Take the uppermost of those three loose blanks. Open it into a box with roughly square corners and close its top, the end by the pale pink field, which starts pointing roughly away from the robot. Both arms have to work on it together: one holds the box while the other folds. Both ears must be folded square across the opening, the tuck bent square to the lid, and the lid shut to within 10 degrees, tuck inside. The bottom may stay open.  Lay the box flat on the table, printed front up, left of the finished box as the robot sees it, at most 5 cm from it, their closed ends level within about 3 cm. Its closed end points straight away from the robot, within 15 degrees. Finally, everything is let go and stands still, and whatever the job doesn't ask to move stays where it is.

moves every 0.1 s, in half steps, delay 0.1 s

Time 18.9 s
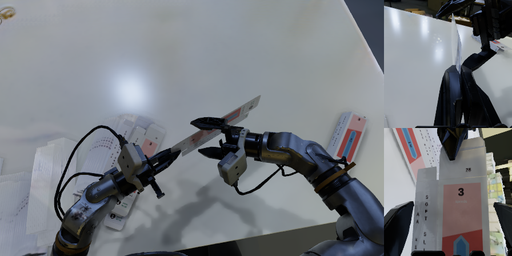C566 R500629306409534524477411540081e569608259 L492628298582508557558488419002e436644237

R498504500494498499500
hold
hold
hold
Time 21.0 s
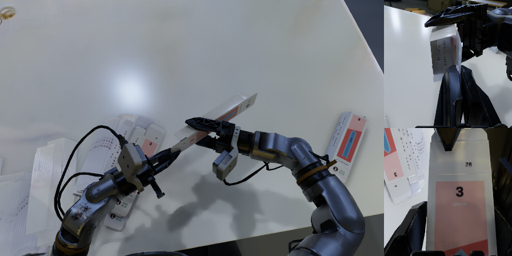C566 R495628311403507525497401516050e563617264 L492628298582508557558488419002e436644237

R496496501507484505487
R498498500504484503488
R500502500500490500489
R502504500500496500489
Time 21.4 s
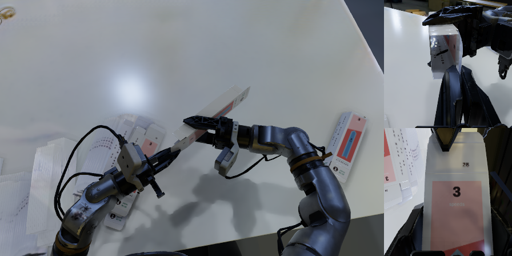C566 R494627311401503516499401513049e559618268 L492628299582507557558488419002e436644237

hold
hold
hold
hold
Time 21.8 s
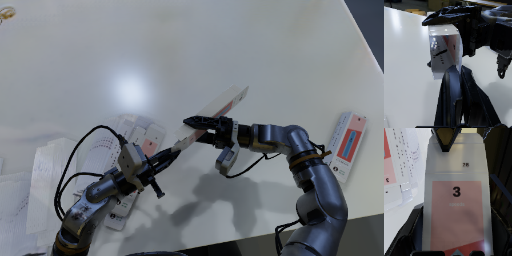C566 R494627311401503515499401513049e558617268 L492628298582507557558488419002e436644237

L500500500500498500514
L500500500500498500506
hold
hold
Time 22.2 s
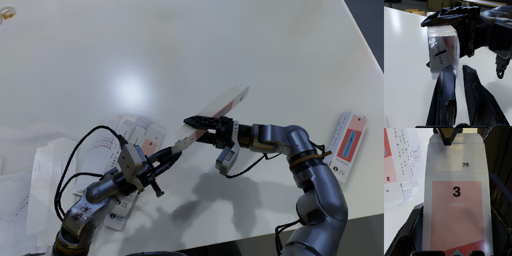C566 R494627311401503516499401513049e558617268 L492628298582507557558488419007e437644237

hold
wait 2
L493500493500508502500
L484500486502516502500
L488500484502526500500
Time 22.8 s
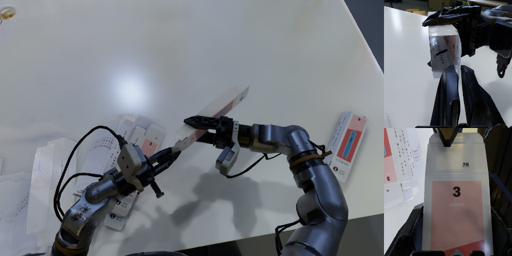C566 R494627311401503516499401513049e558617268 L491628298583509555556489418005e436643237

L497494490503532494500
L507494495501538494500
L509496495501542494500
L509500495499544494500
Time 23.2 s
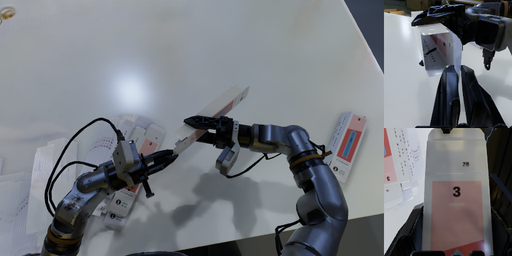C566 R494627311401503516499401512049e558617268 L492627296593506537537488408005e433640240

L509502495501544494500
L508502497501544494505
L508502499501542496505
L508502501501542496505
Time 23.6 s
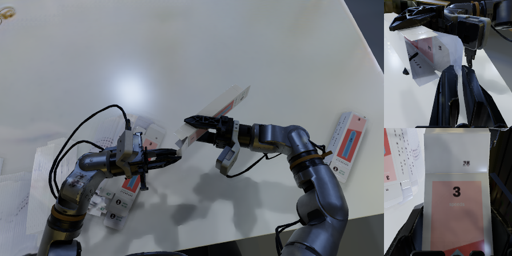C566 R494627311401503516499401512049e558617268 L494627295599502511511487401009e434637248

L506502501501540496500
L506502503501536496500
L505502505501532496500
L503502505500524498500
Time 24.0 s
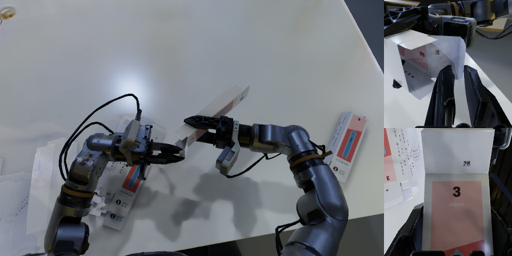C566 R494627311401503516499401512049e558617268 L495627295599499488488487402010e438634256

L501502506500518498500
L497500504502510500490e500480518
L497498504502506500490e494484511
R498496498 L499496504
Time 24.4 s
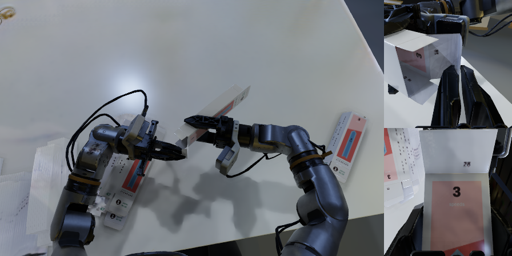C566 R494628311401504517498401513049e558617268 L495628295598499479479487403002e440632260

R498496498 L501494506
R498494498 L501492504
R498494498 L501492506
R498496498 L500492500500498498521
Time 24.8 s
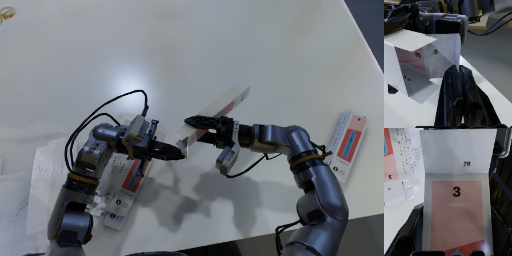C566 R495628312402504517498401513049e558617268 L495628295598499478479487403001e439631260

R498496498 L501494496500498498521
L497494490502500498517
R501502506 L494496487502500498505
R501502506 L487496492e481490493
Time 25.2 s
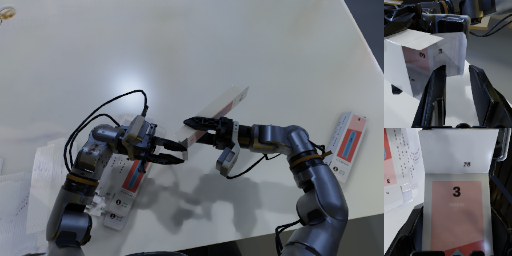C566 R494627310401503515499401513049e558617268 L495628295598499480480487403023e438631259

R501502506 L482496496e480484497
R503502505 L482496498
R502502502 L484496500
L482496502
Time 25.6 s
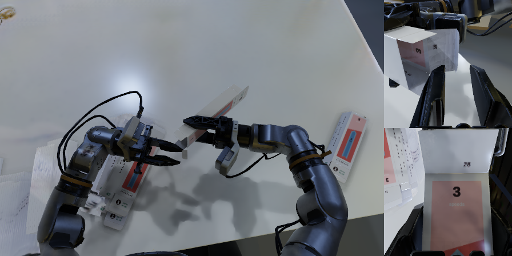C566 R494627311401503516499401512049e558617268 L493628295598499482482487403023e436629259

L480496499
L486496498
L490494497
L494494497e494490503
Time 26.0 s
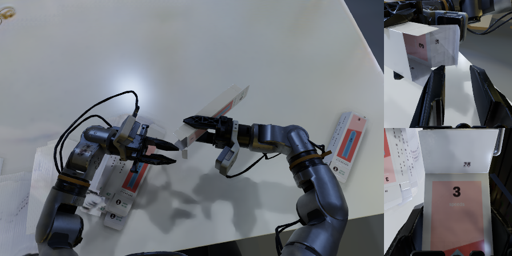C566 R494627311401503516499401512049e558617268 L491628295598499482482486403023e435629259

L494492497
L496494497
L498496498
L498496498
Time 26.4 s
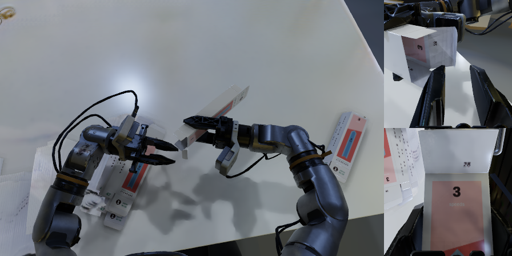C566 R494627311401503516499401513049e558617268 L491628295598498480480487403023e434628259

hold
hold
hold
hold
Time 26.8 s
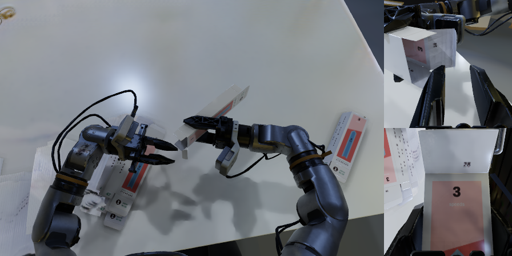C566 R494627311401503516499401513049e558617268 L491627295598498480480488403023e434628259

hold
hold
L494510503499486504486
L485518506499470504486
L487526508499458504482
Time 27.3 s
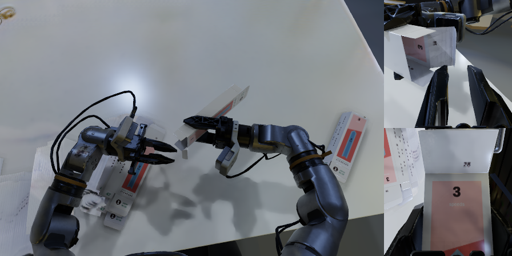C566 R494627311401503516499401513049e558617268 L489630295599500488488487402010e432629256

L496526512501456504490
L504524515501454504500
L508522517503454505500
L514514518503454506500
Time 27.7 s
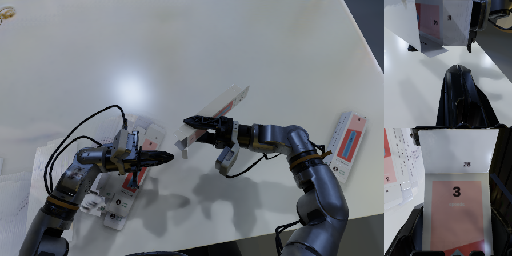C566 R494627311401503516499401513049e558617268 L489635297599502515515485402000e428632247

L515506522503454506500
L515500524503462506500
L515496524501470506500
L509486519501482504500
